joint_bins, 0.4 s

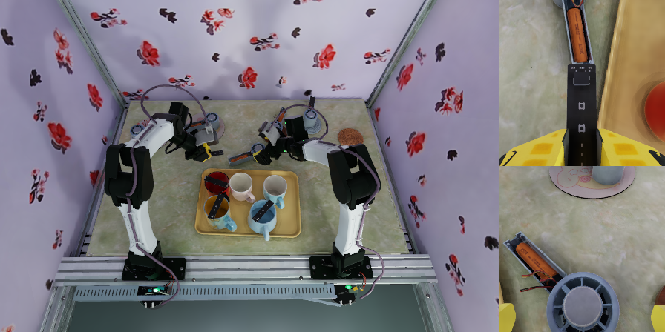R joints 19 115 69 1 -33 -29, 439 -58 82, 38 71 -59, 88 -48 0, 92. L joints -9 115 87 -51 34 68, 398 147 99, 7 -58 -81, -99 -16 3, 19. Camera -168 2 960, 51 -1 -86, -1 -100 1

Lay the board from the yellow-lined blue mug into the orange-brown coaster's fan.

128 132 125 134 128 130 254 108 138 136 145 122 103 0
